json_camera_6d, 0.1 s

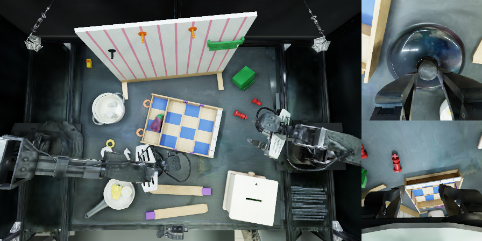R 254 37 726, -55 -6 83, -37 91 -18, 59. L -121 166 792, -2 11 99, 21 97 -11, 24. Camera 855, 1 -11 -99
{"right": {"position": [0.254, 0.037, 0.726], "rotation": [0.746, 0.407, 0.527, -0.369, 0.911, -0.182], "gripper": 0.059}, "left": {"position": [-0.121, 0.166, 0.792], "rotation": [0.978, -0.203, 0.038, 0.206, 0.973, -0.106], "gripper": 0.024}}

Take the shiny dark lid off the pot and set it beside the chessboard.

{"right": {"position": [0.254, 0.037, 0.726], "rotation": [0.745, 0.407, 0.529, -0.369, 0.912, -0.183], "gripper": 0.059}, "left": {"position": [-0.122, 0.168, 0.800], "rotation": [0.979, -0.199, 0.040, 0.203, 0.974, -0.104], "gripper": 0.000}}
